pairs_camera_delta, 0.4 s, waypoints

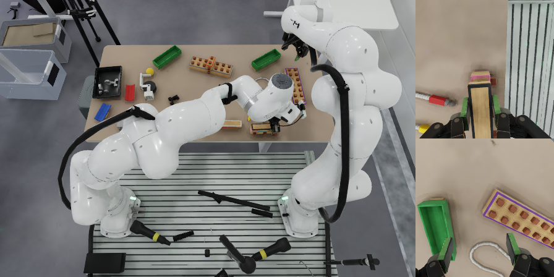R 409 -414 1191, 0 41 91, 56 75 -34, 74. L 293 -56 1101, 15 40 91, 6 91 -41, 32. Camera 1043, -1 -41 -91

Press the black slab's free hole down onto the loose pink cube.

R: position x=+0 y=+0 z=+0 grip=+1 | L: position x=+3 y=+1 z=+1 rotation rx=-0.4 ry=+0.1 rz=+0.0 grip=-32
